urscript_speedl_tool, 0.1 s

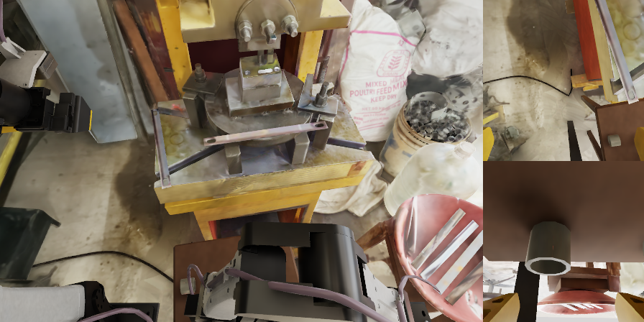R 66 726 96, 51 85 10, -19 0 98, 63. L -335 348 337, 2 90 44, 100 -2 -2, 94. Camera 1347, -2 81 58, 100 2 0

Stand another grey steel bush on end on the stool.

speedl(in_tool([-0.031, 0.147, -0.017, 0.23, 0.32, 0.33]), a=5) # right
rq_move(82) # right
speedl(in_tool([0.000, 0.000, 0.000, 0.00, 0.00, 0.00]), a=5) # left
rq_move(0) # left
